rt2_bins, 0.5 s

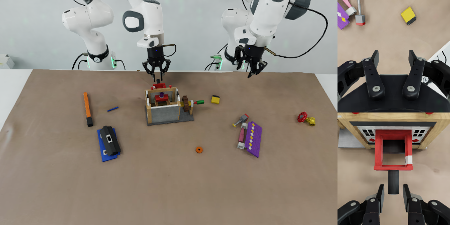R 284 -52 85, 40 8 -91, 16 -99 -2, 33. L 369 323 215, -7 2 -100, -78 -62 5, 58. Camera 1073 -34 853, -60 3 -80, 2 100 3

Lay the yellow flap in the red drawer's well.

0 119 123 156 129 129 126 161 123 104 83 138 136 170 87
